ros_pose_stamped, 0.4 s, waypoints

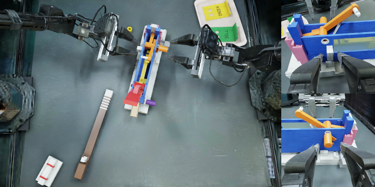R 125 -95 129, 29 92 -25, 96 -28 7, 36. L 146 16 103, -25 -91 -32, -96 28 -7, 24. Camera -199 8 874, 24 0 -97, -4 -100 -1
right_pose: {position: {x: 0.1249, y: -0.0952, z: 0.1286}, orientation: {x: -0.619, y: -0.491, z: -0.508, w: 0.343}}
right_gripper: {position: 0.0361}
left_pose: {position: {x: 0.1457, y: 0.0157, z: 0.1031}, orientation: {x: 0.471, y: -0.664, z: 0.370, w: 0.448}}
left_gripper: {position: 0.0235}

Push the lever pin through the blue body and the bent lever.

right_pose: {position: {x: 0.1277, y: -0.0838, z: 0.1251}, orientation: {x: -0.620, y: -0.489, z: -0.507, w: 0.347}}
right_gripper: {position: 0.0364}
left_pose: {position: {x: 0.1448, y: 0.0068, z: 0.1001}, orientation: {x: 0.473, y: -0.662, z: 0.370, w: 0.448}}
left_gripper: {position: 0.0240}
